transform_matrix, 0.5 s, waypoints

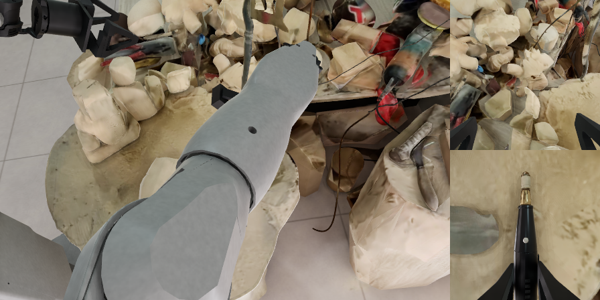R 561 4 16, -45 21 -87, 54 84 -8, 21. L 449 244 206, 79 0 -61, 1 -100 1, 89. Camera 376 -361 657, 18 48 -86, 84 -52 -12
right matrix: -0.710 0.543 -0.448 0.561 0.508 0.836 0.208 0.004 0.488 -0.080 -0.869 0.016; gripper: 0.021
left matrix: 0.614 0.009 0.789 0.449 0.013 -1.000 0.001 0.244 0.789 0.010 -0.615 0.206; gripper: 0.089

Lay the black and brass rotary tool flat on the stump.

right matrix: -0.719 0.537 -0.442 0.571 0.500 0.841 0.208 0.006 0.483 -0.072 -0.873 0.004; gripper: 0.000
